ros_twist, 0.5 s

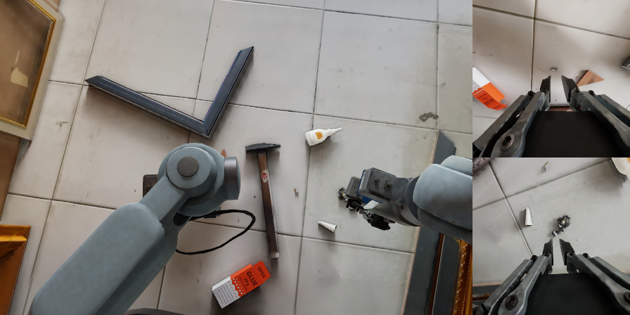R 326 -254 51, 0 2 -100, 98 -20 0, 15. L 290 73 45, -1 0 -100, 98 21 -1, 22. Camera 248 0 737, 20 6 -98, 17 -99 -2

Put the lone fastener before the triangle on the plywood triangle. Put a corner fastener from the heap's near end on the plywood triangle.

right_twist: {linear: {x: -0.002, y: -0.011, z: -0.008}, angular: {x: -0.02, y: 0.01, z: 0.02}}
right_gripper: {position: 0.014}
left_twist: {linear: {x: 0.000, y: 0.000, z: 0.000}, angular: {x: 0.00, y: 0.00, z: 0.00}}
left_gripper: {position: 0.020}
